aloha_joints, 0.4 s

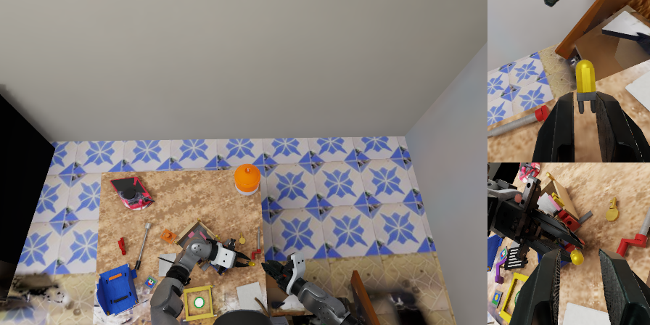R joints -2 -63 29 -29 88 9 0, 239 -78 122, 62 68 -39, 36 -69 -63, 24. L joints -49 26 -48 49 -19 -35 -70, 252 -20 74, -19 -89 -42, -92 31 -23, 12. Camera 73 13 1146, 44 -3 -90, -3 -100 2
[-0.854, 0.459, -0.836, 0.849, -0.329, -0.619, -1.214, 0.15, -0.027, -1.091, 0.510, -0.499, 1.533, 0.158, 0.006, 0.30]

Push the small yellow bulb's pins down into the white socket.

[-0.849, 0.466, -0.835, 0.835, -0.337, -0.617, -1.212, 0.00, -0.051, -0.994, 0.544, -0.425, 1.864, 0.260, -0.094, 0.30]
